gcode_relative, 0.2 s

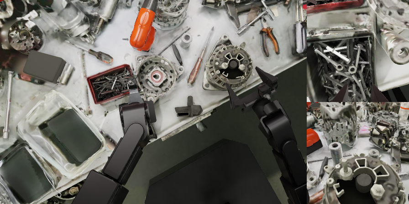R 448 -227 187, 95 -1 -32, -1 -100 0, 99. L 508 93 112, 4 -6 -100, -33 -94 5, 22. Camera 455 74 1212, 6 -3 -100, -48 -88 0

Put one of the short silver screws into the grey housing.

T2 G91 G1 X-5.5 Y7.4 Z-19.6 A-0.1 B1.1 C2.3 S23.0
